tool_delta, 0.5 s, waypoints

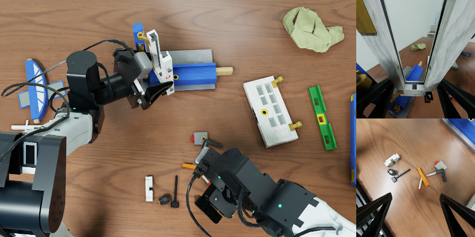R 74 802 146, -41 85 33, 62 0 78, 91. L -42 742 385, 85 22 47, 48 4 -88, 74. Camera 901, 0 94 34, 100 0 0

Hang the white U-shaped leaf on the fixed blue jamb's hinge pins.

R500500500 L474498499502495496458
